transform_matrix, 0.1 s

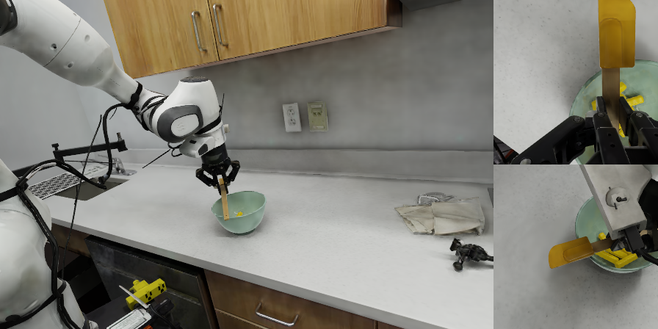R 478 180 128, 14 22 -97, 88 -48 2, 17. Camera 118 -556 467, 50 80 -32, 80 -57 -17
matrix: 0.458 0.878 0.141 0.478 0.850 -0.479 0.220 0.180 0.260 0.020 -0.965 0.128; gripper: 0.017

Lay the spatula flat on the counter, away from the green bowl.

matrix: 0.356 0.930 0.094 0.496 0.901 -0.368 0.231 0.231 0.250 0.002 -0.968 0.123; gripper: 0.000
